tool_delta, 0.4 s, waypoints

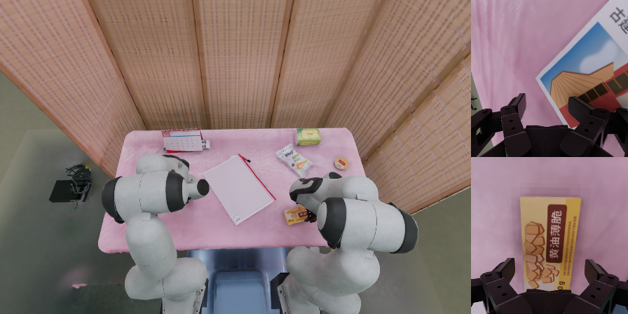R 340 1203 425, -19 98 -6, 30 0 -95, 85. L -322 1230 512, -60 77 20, 73 63 -25, 57. Camera 1256, 1 85 52, 100 -1 0

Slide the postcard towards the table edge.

R500500500500500500499 L491501495500500499501
